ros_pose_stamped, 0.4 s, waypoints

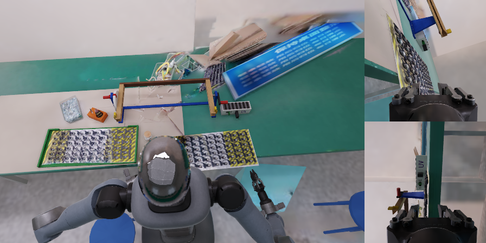R 173 -484 3, 98 22 1, 1 0 -100, 38. L 226 37 61, 42 -90 -8, -25 -21 94, 37. Camera -116 -39 1245, 47 -3 -88, -6 -100 0
right_pose: {position: {x: 0.1729, y: -0.4837, z: 0.0032}, orientation: {x: -0.550, y: 0.441, z: -0.445, w: 0.552}}
right_gripper: {position: 0.0377}
left_pose: {position: {x: 0.2256, y: 0.0369, z: 0.0610}, orientation: {x: 0.735, y: 0.041, z: 0.251, w: 0.628}}
left_gripper: {position: 0.0366}

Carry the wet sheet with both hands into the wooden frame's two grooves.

right_pose: {position: {x: 0.1731, y: -0.4836, z: 0.0032}, orientation: {x: -0.551, y: 0.441, z: -0.445, w: 0.552}}
left_pose: {position: {x: 0.1792, y: 0.0689, z: -0.0002}, orientation: {x: 0.689, y: 0.173, z: 0.173, w: 0.683}}
left_gripper: {position: 0.0380}
